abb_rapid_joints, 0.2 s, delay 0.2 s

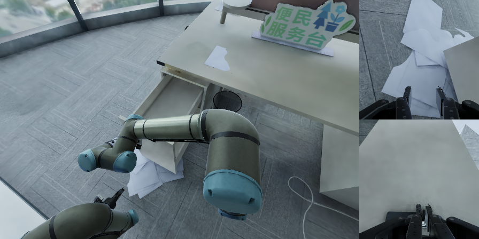R joints 111 -74 102 -103 -134 111, 494 -170 606, 7 -71 -70, 99 10 -1, 9. L joints 69 -28 122 -211 -117 160, 511 120 235, 21 -57 -79, -19 -82 54, 40. Camera 114 -1 1365, 30 -43 -85, -83 -56 0
T_ROB_R: MoveAbsJ [110.7,-74.1,101.8,-102.8,-133.7,111.4], vmax, fine, tool0;
T_ROB_R: g_MoveTo 8.6;
T_ROB_L: MoveAbsJ [69.4,-27.7,121.7,-211.3,-117.3,160.4], vmax, fine, tool0;
T_ROB_L: g_MoveTo 39.8;

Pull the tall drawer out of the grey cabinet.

T_ROB_R: MoveAbsJ [110.7,-74.1,101.8,-103.1,-133.3,111.3], vmax, fine, tool0;
T_ROB_R: g_MoveTo 40.1;
T_ROB_L: g_MoveTo 39.6;
